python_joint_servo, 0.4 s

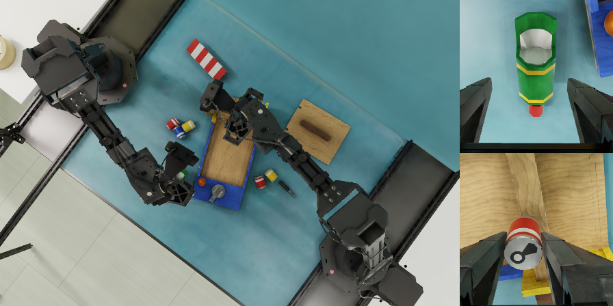R joints -13 34 -16 4 67 -25, 116 41 89, -3 12 -99, 99 16 -1, 25. L joints -23 17 12 6 64 -121, -135 95 76, 12 3 -99, 8 -100 -2, 55. Camera -27 -23 1068, 5 3 -100, 59 -81 0
right.servo_j([-0.231, 0.586, -0.283, 0.071, 1.177, -0.436])
right.gripper.move(0.025)
left.servo_j([-0.401, 0.297, 0.212, 0.110, 1.125, -2.106])
left.gripper.move(0.055)

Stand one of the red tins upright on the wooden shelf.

right.servo_j([-0.230, 0.589, -0.311, 0.064, 1.178, -0.405])
right.gripper.move(0.000)
left.servo_j([-0.409, 0.295, 0.196, 0.118, 1.135, -2.137])
left.gripper.move(0.056)
